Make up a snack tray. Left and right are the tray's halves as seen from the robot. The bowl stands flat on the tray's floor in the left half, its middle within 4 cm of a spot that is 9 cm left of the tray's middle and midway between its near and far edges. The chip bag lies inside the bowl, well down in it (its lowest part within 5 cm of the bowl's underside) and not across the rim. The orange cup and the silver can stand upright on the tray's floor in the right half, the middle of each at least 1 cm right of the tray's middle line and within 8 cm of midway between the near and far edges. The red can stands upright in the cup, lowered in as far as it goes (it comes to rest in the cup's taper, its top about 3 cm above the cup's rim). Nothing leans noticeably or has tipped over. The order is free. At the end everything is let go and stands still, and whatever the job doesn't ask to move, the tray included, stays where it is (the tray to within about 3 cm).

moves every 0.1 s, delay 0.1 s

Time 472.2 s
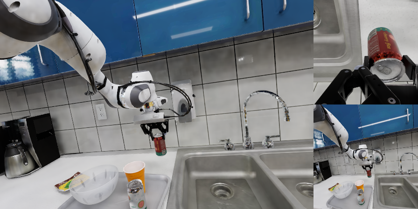C507 R492564435508596527403501523057e430458325

R479470445
R475473444
R478477452
R474478452
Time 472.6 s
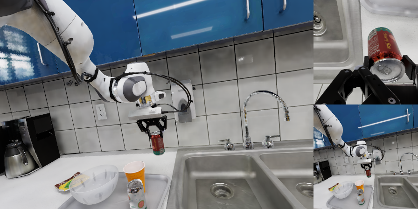C507 R489559426508596527403501523057e426452316

R468480452
R463481450
R467483458
R463485462
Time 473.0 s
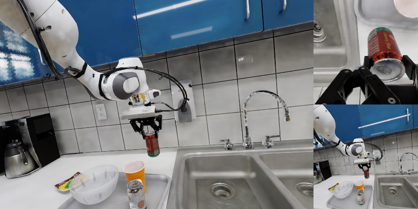C507 R483556416507596527403501523057e421449306

R461487467
R461490470
R464490472
R470491475
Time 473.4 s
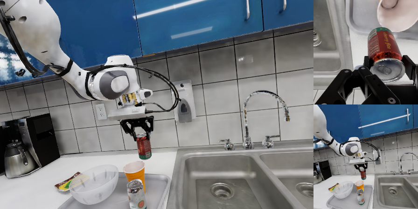C507 R474554410506596527402500521057e416447299

R479491479
R483492482
R485493485
R485493486
